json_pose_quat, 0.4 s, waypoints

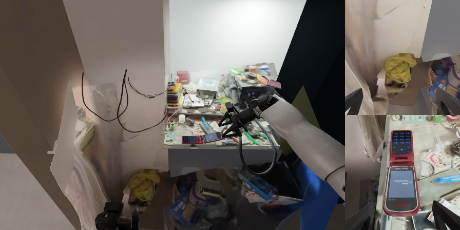R 747 -162 66, 1 75 -67, 100 0 1, 68. L 451 241 -57, 93 -1 -36, -1 -100 0, 89. Base. Camera 153 60 574, 81 1 -58, 1 -100 0
{"right": {"position": [0.747, -0.162, 0.066], "rotation": [0.284, -0.643, -0.648, -0.293], "gripper": 0.068}, "left": {"position": [0.451, 0.241, -0.057], "rotation": [0.003, 0.825, -0.001, 0.565], "gripper": 0.089}, "base": [0.000, 0.000, 0.000]}

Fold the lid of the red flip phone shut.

{"right": {"position": [0.743, -0.143, 0.039], "rotation": [0.255, -0.648, -0.666, -0.267], "gripper": 0.069}, "base": [0.000, 0.000, 0.001]}
